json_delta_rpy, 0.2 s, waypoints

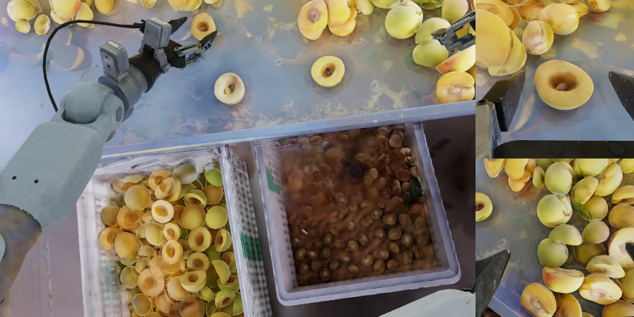R 424 -337 542, 55 14 -82, 24 -97 0, 101. L 709 39 428, 48 -72 -50, -83 -56 0, 77. Camera 135 -67 1249, 32 17 -93, -39 -88 -29

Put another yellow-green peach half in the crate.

{"left": {"position": {"x": 9.6, "y": -11.0, "z": -20.6}, "rotation": {"roll": -0.1, "pitch": -0.5, "yaw": 0.4}, "grip": 0.68}}
